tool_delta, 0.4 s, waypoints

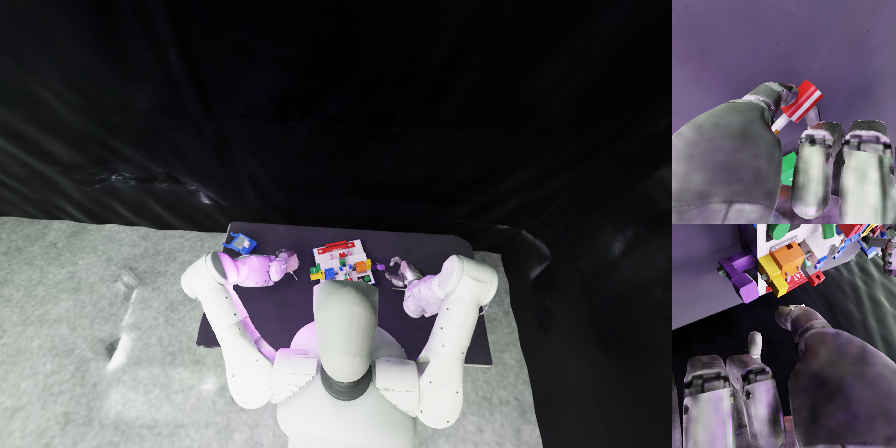R 247 1174 529, -57 71 42, -58 2 -81, 26, tips -39 -77 199, -35 -109 197, -18 -75 99, 1 -78 91, 19 -87 80. L -185 1267 581, -31 86 40, 79 0 62, 16, tips -40 83 194, -40 108 195, -17 75 101, 3 76 93, 21 82 84. Camera 1324, 2 85 53, 100 -2 0

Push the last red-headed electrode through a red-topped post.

R500500500500500500501t500500500i500500500 L535654468485503523496
